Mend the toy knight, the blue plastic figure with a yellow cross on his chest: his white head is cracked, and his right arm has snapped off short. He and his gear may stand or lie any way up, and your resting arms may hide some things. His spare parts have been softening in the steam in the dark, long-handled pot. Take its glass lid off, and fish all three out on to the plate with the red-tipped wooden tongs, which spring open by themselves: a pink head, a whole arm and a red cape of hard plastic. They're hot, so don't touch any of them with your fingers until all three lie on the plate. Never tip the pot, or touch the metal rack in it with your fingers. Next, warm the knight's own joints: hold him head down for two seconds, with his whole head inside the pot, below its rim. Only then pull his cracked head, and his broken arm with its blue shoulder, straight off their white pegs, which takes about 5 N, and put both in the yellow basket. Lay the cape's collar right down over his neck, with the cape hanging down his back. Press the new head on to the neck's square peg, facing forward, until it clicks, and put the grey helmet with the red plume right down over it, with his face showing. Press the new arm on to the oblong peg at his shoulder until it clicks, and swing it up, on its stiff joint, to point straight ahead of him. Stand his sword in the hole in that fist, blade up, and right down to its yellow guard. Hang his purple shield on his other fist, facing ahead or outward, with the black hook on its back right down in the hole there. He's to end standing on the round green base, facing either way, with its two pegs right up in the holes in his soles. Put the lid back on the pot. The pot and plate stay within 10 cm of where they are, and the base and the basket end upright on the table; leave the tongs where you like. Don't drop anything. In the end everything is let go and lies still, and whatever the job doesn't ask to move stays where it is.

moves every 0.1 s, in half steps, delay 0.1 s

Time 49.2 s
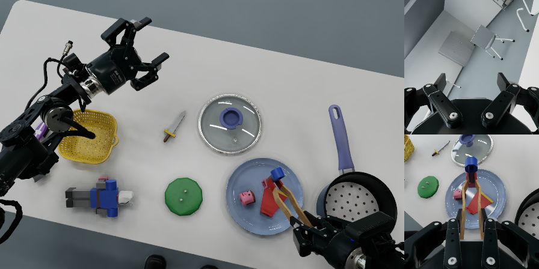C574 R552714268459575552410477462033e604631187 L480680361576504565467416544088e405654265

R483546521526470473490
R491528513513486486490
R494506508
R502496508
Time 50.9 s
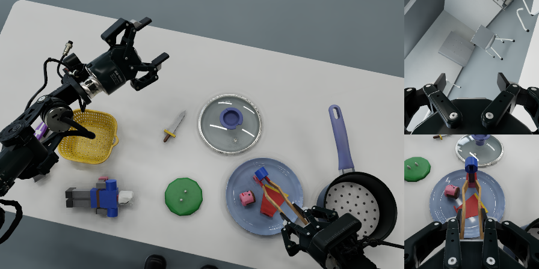C574 R550724272463572558416500445033e603641190 L480680361576504565467416544088e405654265

R497514497
R497508497
R496502499501500502514
R498502499501500502507
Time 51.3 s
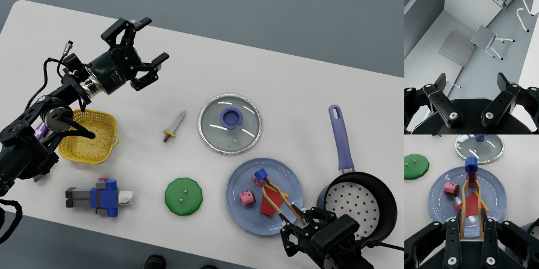C574 R550726272463572558416500446034e602642191 L480680361576504565467416544088e405654265

R497504497500500500505
R498502499
hold
hold
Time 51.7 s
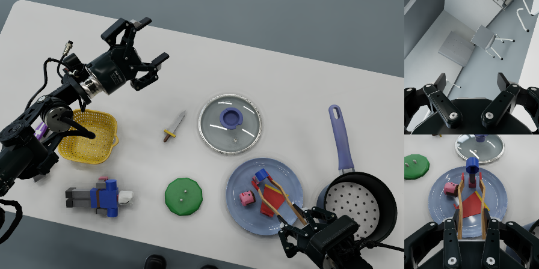C574 R550726272463572558416500446042e602642190 L480680361576504565467416544088e405654265

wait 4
R515494477
R528486456
R547468475497522505500
R554452509494542510500
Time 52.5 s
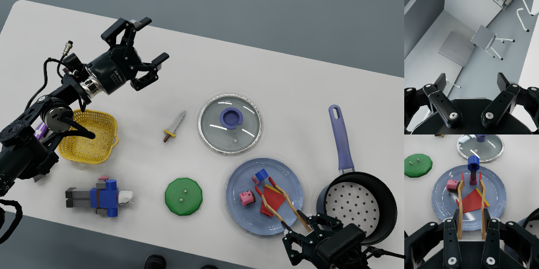C574 R552723267463571559414499448042e603639188 L480680361576504565467416544088e405654265

R542452565493552512500
R529466602489556513500
R501482630492540510500
R486500634495522505500
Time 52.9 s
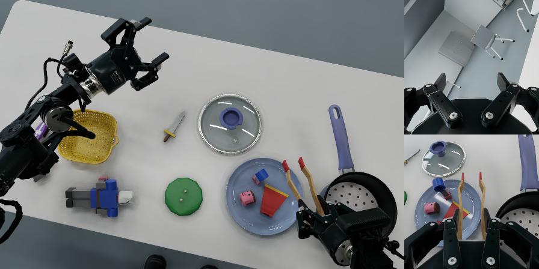C574 R561717281480574564402488483042e602640191 L480680361576504565467416544088e405654265

R478510636504510499500
R474514637511504495500
R476530628519502493500
R479538625527502491500
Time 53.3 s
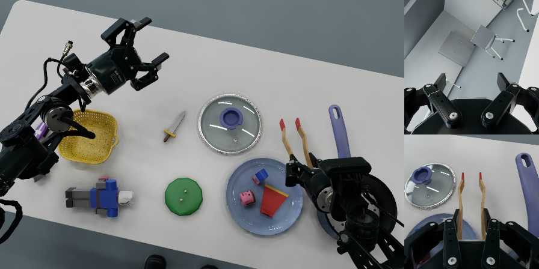C574 R558720307487572568401491491042e594654209 L480680361576504565467416544088e405654265

R486556611532508489500
R490564604537512490500
R490572565526508495500
R493570535514504496500
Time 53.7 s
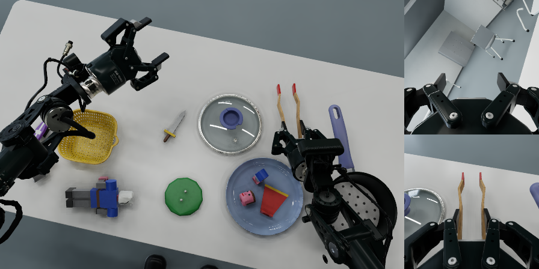C574 R557731329496555584400500495042e579664222 L480680361576504565467416544088e405654265

R498554515506502498500
R497538505
R498518501
R500504500
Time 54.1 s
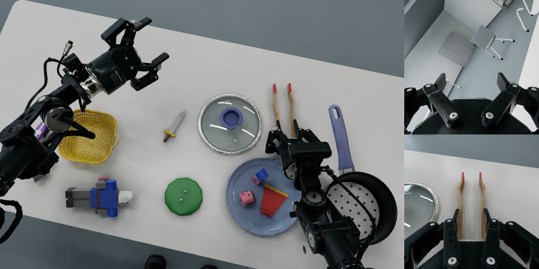C574 R556740332497551586400500496042e568669227 L480680361576504565467416544088e405654265

hold
hold
hold
hold
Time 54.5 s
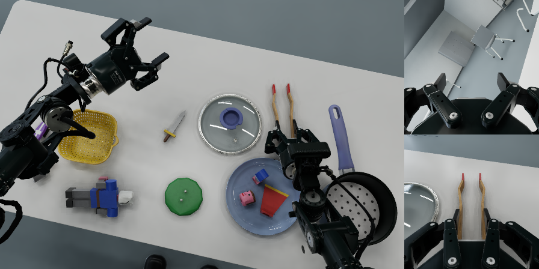C574 R556741332497551586400500496042e567669227 L480680361576504565467416544088e405654265

hold
R502502499499502498532
R502502499499502498532
R498500501500500500521
hold
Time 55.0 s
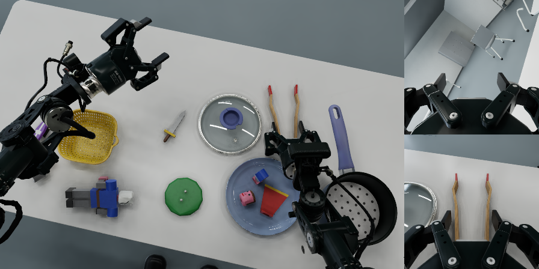C574 R557741332498551586400501497071e568669227 L480680361576504565467416544088e405654265

hold
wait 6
R500484475 L507508465482518519491
R501470450 L513516432463538539491
R507470434 L506516405458536554481
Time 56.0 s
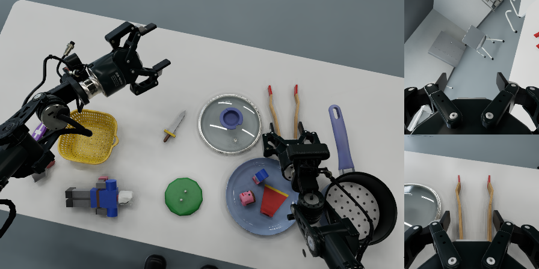C574 R555738330498551586400501497073e571669224 L482683356581518556480419555083e402651265

R512472435 L502524392461524562486
R508486461 L505534377464512561480
R508498483 L503540377467500556487
R505504495 L507548376467496548483e510442522
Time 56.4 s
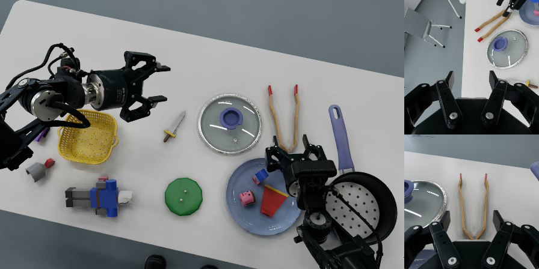C574 R556733321498551586400501497073e581667216 L482690333569564534518440578061e394637268

R503504497 L509552378468494542489e528450528
R503504497 L506560389470496535489
R503502497 L514570387467500525494
R503502497 L513586393465506517500
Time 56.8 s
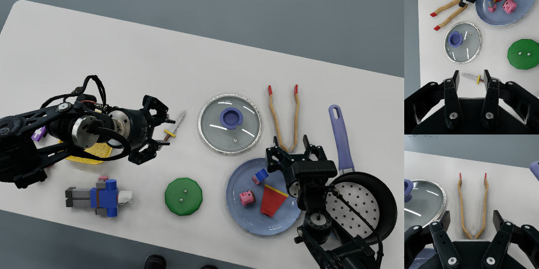C574 R556733320498551586400501497073e581667216 L482702309546587518528467590044e399631272

L514594397466510513500e545514513
L511602410469514508500e547516512
L513602424472518505500
L509584442478516504500
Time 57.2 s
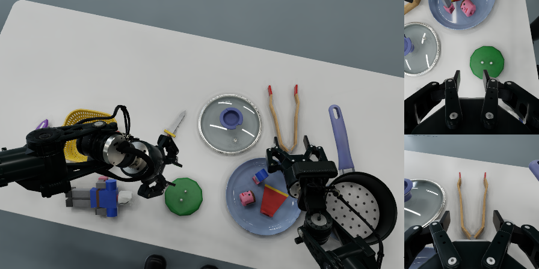C574 R557734320498551586400501497073e581667216 L485721290539592494537490593043e407635274

L508566452482514501500
L505534478490506501500e526502504
L500512492e514490507
L501498504
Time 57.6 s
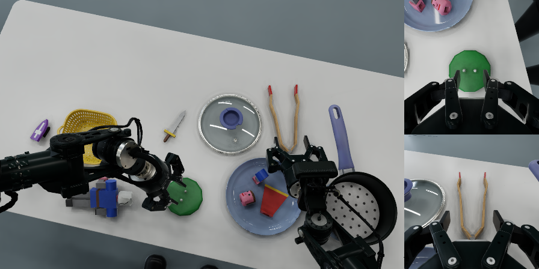C574 R557734320498551586400501497073e581667216 L486732282538591481543501590043e414639274

hold
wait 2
L509520496
L517538493502502499500
L516538492
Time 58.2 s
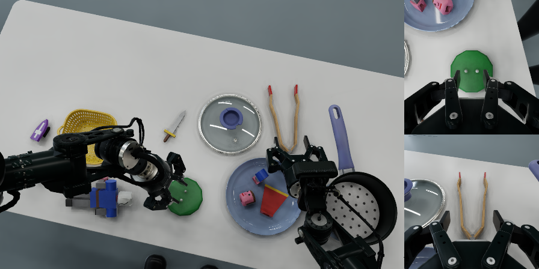C574 R557734320498551586400501497073e581667216 L487734282538591482543500590043e415639275

L513528493e528500503
L509520496e526490505
L506516500
L504508501
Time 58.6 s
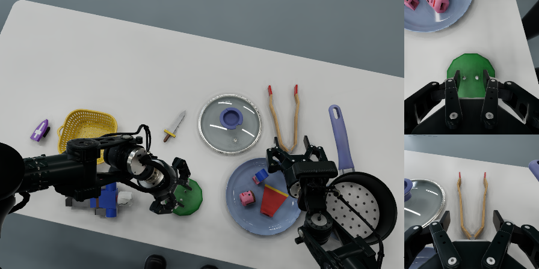C574 R557734320498551586400501497073e581667216 L489739281538591482544500590043e420641275

hold
hold
hold
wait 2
L500500500500500500460
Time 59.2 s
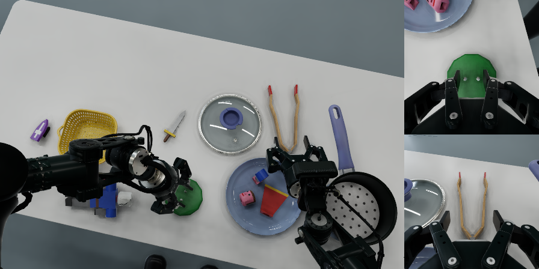C574 R557734320498551586400501497073e581667216 L490740281538591482544500590043e421641275

L500500500500500500460
L500500500500500500470
L500500500500500500470
L500500500500500500470
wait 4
L500494500500490500490
L500486500500480500490
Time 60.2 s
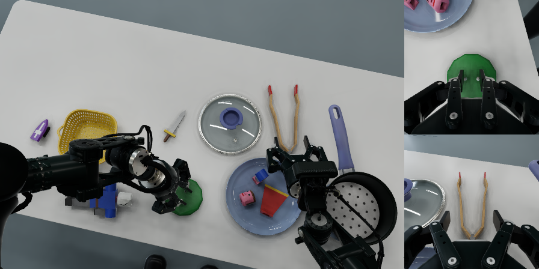C574 R557734320498551586400501497073e581667216 L490740281538591483543500590030e420641275

L501486502499462498490
L502490501499450498490
L499496498498446501490e470516489
L501496496498446499490e478518487
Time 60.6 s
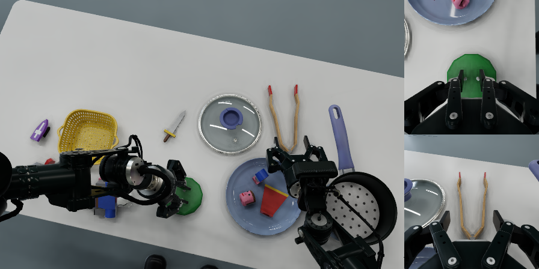C574 R557734320498551586400501497073e581667216 L490738281541591494515499599030e415644273

L498504499500466500490
L499512496498482501490
L502508499500492500490
L504500499e505492505
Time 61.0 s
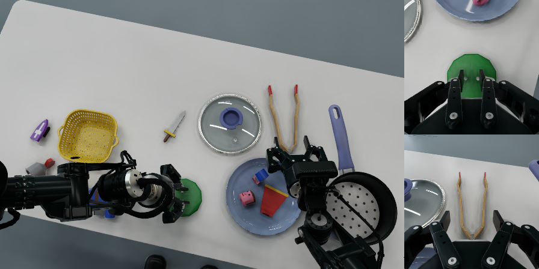C574 R557734320498551586400501497073e581667216 L490739281541591503493500600030e412647271

Le504488507
hold
hold
hold
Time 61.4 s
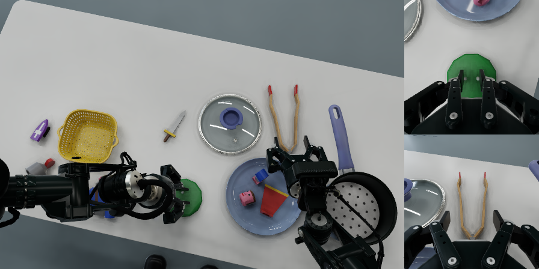C574 R557734320498551586400501497073e581667216 L490740281541591503492500600030e413646272

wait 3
L501500502500500500514
L501500502500500500510
L500500500500500500509
hold
hold
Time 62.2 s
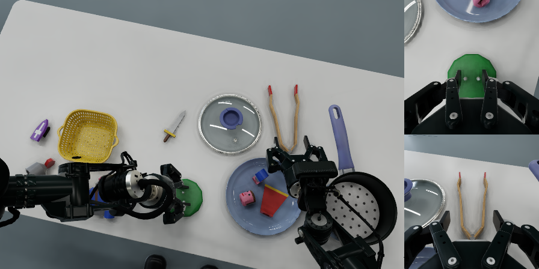C574 R557734320498551586400501497073e581667216 L490739281541591503492500600039e412645272

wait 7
L489478499
L479454499
L457426518500492492500
L442412532502484485500e416422495
L427408546503474479500e402412480
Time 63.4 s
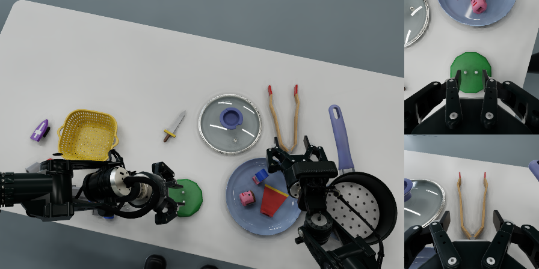C574 R557734320498551586400501497073e581667216 L486729281545589503489502599039e404640271

L422406556504470476500
L416410559502466475500
L419412561503464470500
L415418564502460467500
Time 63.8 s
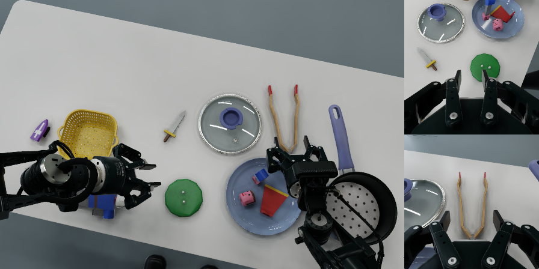C574 R557734320498551586400501497073e581667216 L473710291560579515469504595039e385626263

L412422567501458465500
L411426571501456465500
L412428573501454465500
L415430570501456465500
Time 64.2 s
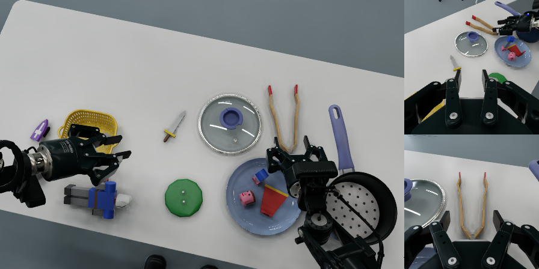C574 R557734320498551586400501497073e581667216 L458693304572560535446516582039e372618249

L418432565502458467500
L434446548502468475500
L451458534502478483500
L474478517500490492500
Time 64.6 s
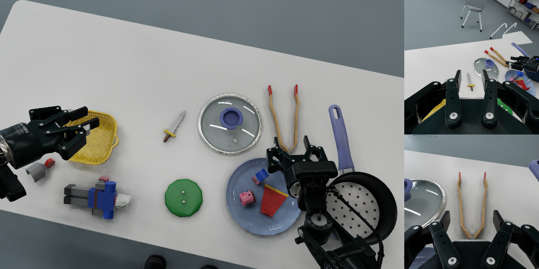C574 R557734320498551586400501497073e581667216 L445681316572544554431530566039e368613241

L487494507
hold
hold
hold
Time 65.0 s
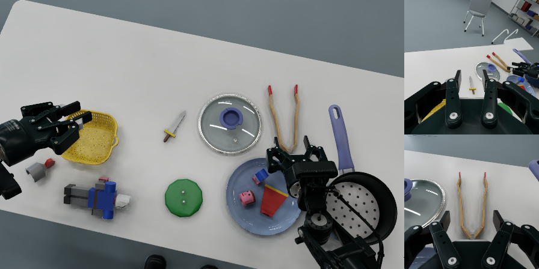C574 R557734320498551586400501497073e581667216 L442679317571542556430531564039e367613240

hold
L487526481522510498500
L473550462544520495500
L455594431550530508510
L446610421557536520510
L443616418548538535512
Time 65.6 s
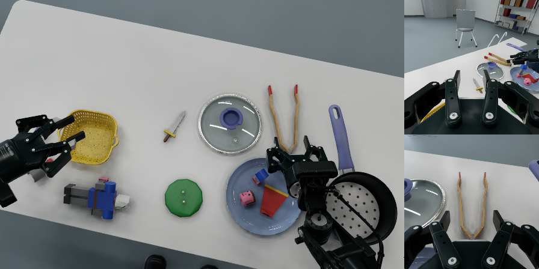C574 R557734320498551586400501497073e581667216 L436689309580525554443503582045e367620240

L446618419539538546507
L444608430530538552509
L442608430523540554506
L442602437517538547500e498528484
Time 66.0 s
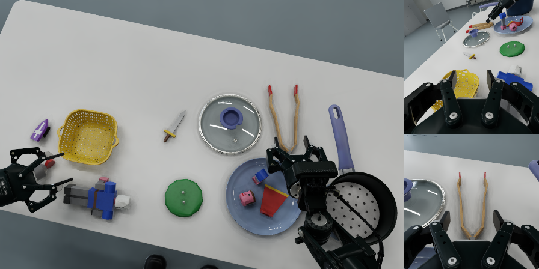C574 R557734320498551586400501497073e581667216 L424712293583540538476465591057e368629241

L442602439511536541500e500536485
L452582453504526530500
L466560466501520518500
L486530485502510508500
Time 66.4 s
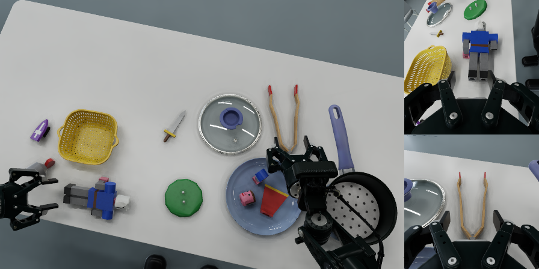C574 R557734320498551586400501497073e581667216 L413730282577560522509457590059e369635239

L499510496
hold
hold
hold
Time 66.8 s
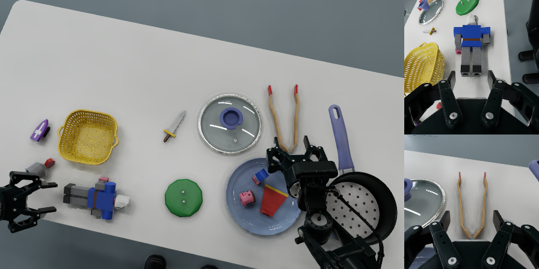C574 R557734320498551586400501497073e581667216 L412733281576562520512457589059e370637240

hold
L518512506499502498500
L534524512499504498500
L536524511
L527518507
L516514504
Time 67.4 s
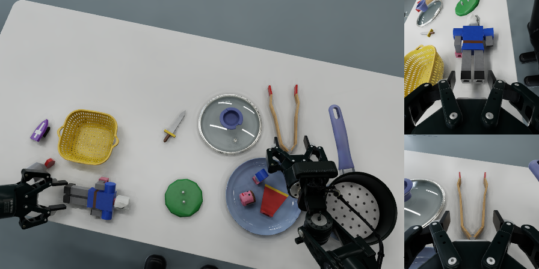C574 R557734320498551586400501497073e581667216 L417736283577561519513456589059e372640242

L513512503
L506508500
L504504499
hold
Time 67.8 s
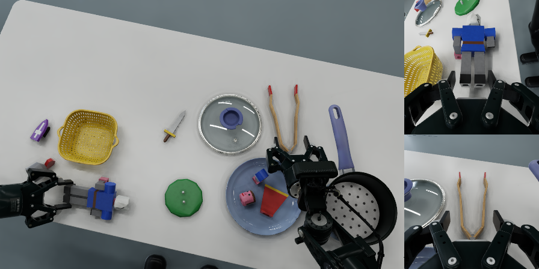C574 R557734320498551586400501497073e581667216 L419738283577561519513457589059e373642242

hold
L499500498500502500460
L499500498500502500460
L500500500500502500460
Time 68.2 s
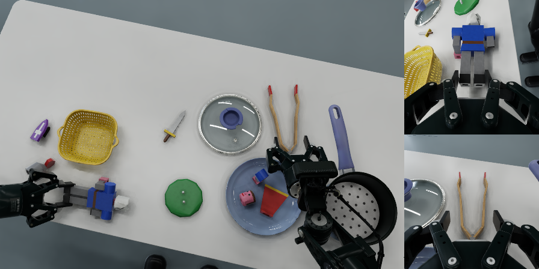C574 R557734320498551586400501497073e581667216 L419738283577561518513456589045e373642242

L502500499500500500460
L499500498500500500460
L499500498500500500460
hold
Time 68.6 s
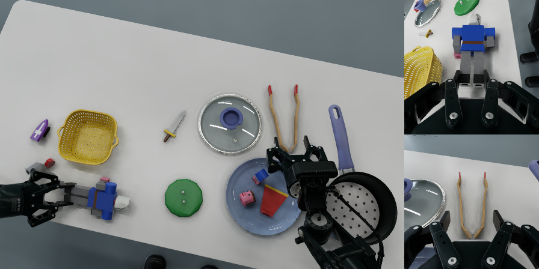C574 R557734320498551586400501497073e581667216 L420738283577561518513456589043e372641242

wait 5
L502478499505500528490
L504456499508500556490
L512438499511502563490e466376480
L512442499510502545490e481416484
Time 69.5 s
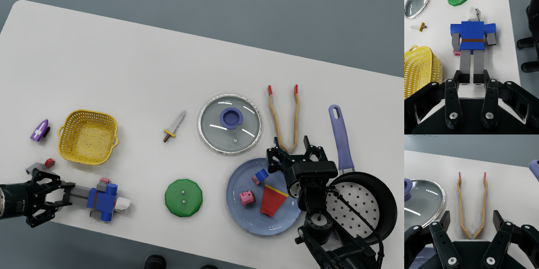C574 R557734320498551586400501497073e581667216 L420735283562576520523458588043e369631241

L520440499510502545490e491440490
L517456502508502531490
L533442502508502531490
L529434501508500547490
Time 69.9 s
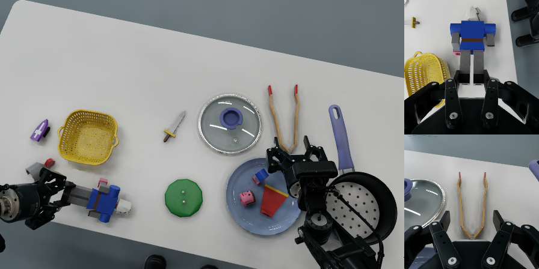C574 R557734320498551586400501497073e581667216 L421726282536590524535463586043e367619239

L538400502509504527490
L531382506505504505490
L527408516492482479490
L548434525481464459490
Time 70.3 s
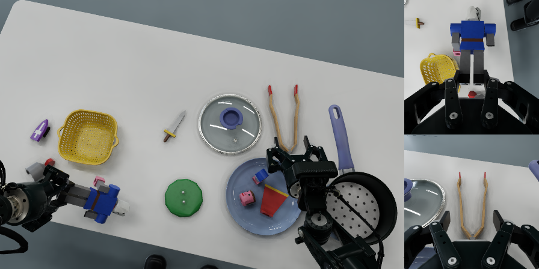C574 R557734320498551586400501497073e581667216 L426709281524594525538468587043e367614239

L566452530472454447490
L577460533468452442490
L589462532466452441490
L596464528462454442490
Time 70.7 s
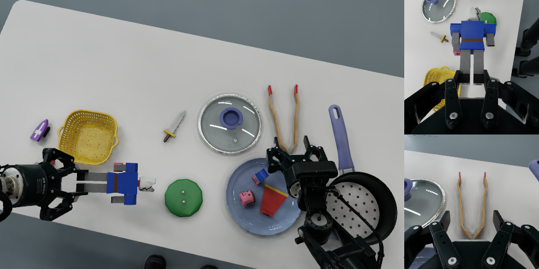C574 R557734320498551586400501497073e581667215 L441699285551584517497482598043e367613239

R483472492494494518500 L609460527458458441490
R467444486489488536500 L615458528455460439490
R463408479485484552495 L621454528453462440490
R462388473479480561495 L622452524449464441490e530558544
